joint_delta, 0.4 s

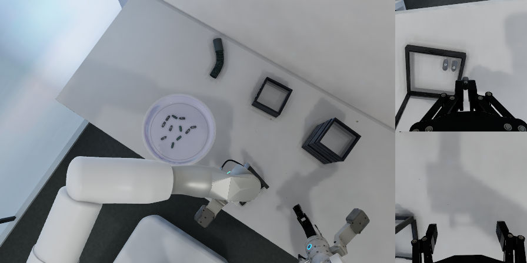R joints 52 54 -54 -105 143 27 -73, 469 -225 98, 36 12 -93, -30 -92 -24, 72. L joints -105 7 123 -74 -2 -34 -60, 438 13 72, 0 1 -100, 11 99 1, 6. Camera 397 95 1158, 11 7 -99, 53 -85 0

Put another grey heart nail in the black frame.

L531451497539532481522497
